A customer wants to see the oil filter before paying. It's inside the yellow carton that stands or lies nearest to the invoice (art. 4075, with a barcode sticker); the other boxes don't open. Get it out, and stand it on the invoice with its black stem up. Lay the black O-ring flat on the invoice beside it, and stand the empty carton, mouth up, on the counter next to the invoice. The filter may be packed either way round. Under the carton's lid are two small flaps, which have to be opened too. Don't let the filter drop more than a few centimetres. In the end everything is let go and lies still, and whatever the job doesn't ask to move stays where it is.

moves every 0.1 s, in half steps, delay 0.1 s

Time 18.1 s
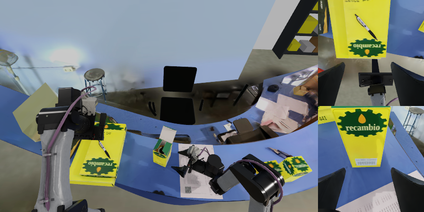C548 R524705344410508543543500590086 L434647341502587548600501495087

R495498493
R495498493
R495498493
R495498493
R494498495
R496496498
R496494498
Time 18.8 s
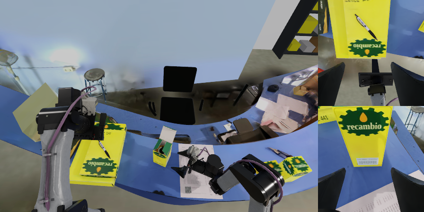C548 R523705343410509542543501590086 L434647341502587548600501495087

R498494500
R498494500
R498494500
R483500506502496502500
R467508513502494502500
R456508519502494502500
R453500527504496502500
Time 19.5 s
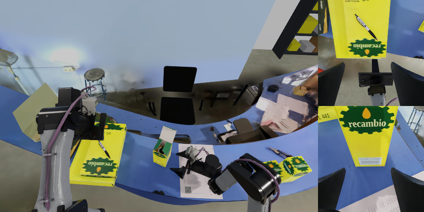C548 R521708343409510540540503591086 L434647341502587548600501495087

R467490525
R473494525
R475496526
R473496525
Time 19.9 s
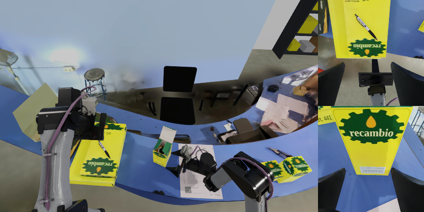C548 R515708344408509537538502593086 L434647341502587548600501495087

R480496522
R482496520
R480496520
R478496522
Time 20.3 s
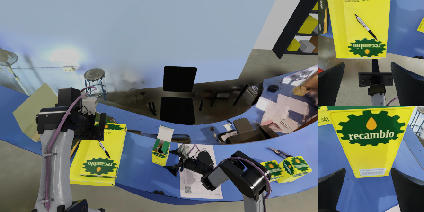C548 R513708346408509538538501592086 L434647341502587548600501495087

R478496522
R480496520
R484496518
R488496515
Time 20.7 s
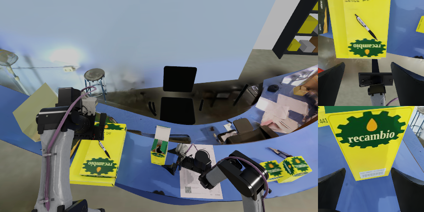C548 R510708347408509538538501592086 L434647341502587548600501495087

R493496513
R493496513
R493496513
R493496513
R493496513
R493496513
R495496512
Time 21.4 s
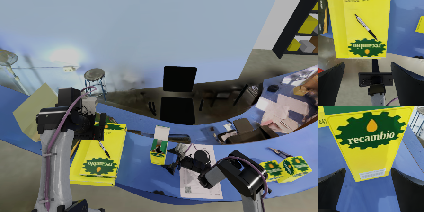C548 R510708347408509538538501592086 L434647341502587548600501495087

R497498508
R500498504
hold
R500498504
hold
R500498504
R500498504
R500498504
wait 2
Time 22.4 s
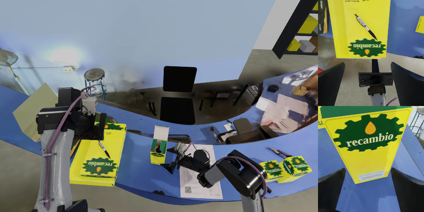C548 R509708348408508538539501592086 L434647341502587548600501495087

R500500500500500500460
R500500500500500500460
R500500500500500500460
R500500500500500500460
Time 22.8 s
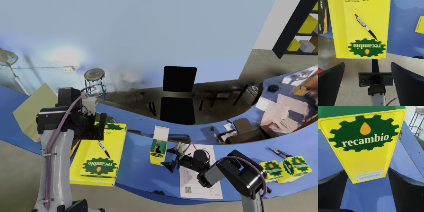C548 R509708349408508539540501592075 L434647341502587548600501495087

R500500500500500500460
hold
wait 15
R502484498500502500490 L530504501502508500460
R502468498500506500490 L560508502502516498460
